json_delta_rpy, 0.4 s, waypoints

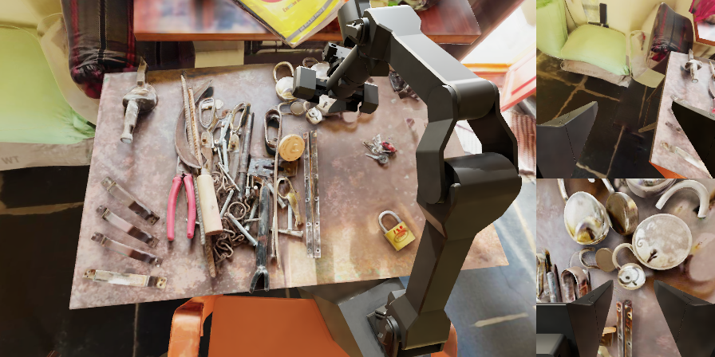R 468 -402 46, 20 17 -97, -45 -86 -24, 47. L 360 314 276, 77 1 -64, 1 -100 0, 86. Camera 188 -131 564, 30 -15 -94, -41 -91 1

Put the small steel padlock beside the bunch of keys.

{"right": {"position": {"x": 4.4, "y": 7.7, "z": -31.1}, "rotation": {"roll": 0.0, "pitch": -0.1, "yaw": -0.2}, "grip": 0.52}, "left": {"position": {"x": 0.0, "y": -0.1, "z": 0.0}, "rotation": {"roll": 0.1, "pitch": -0.1, "yaw": 0.0}}}
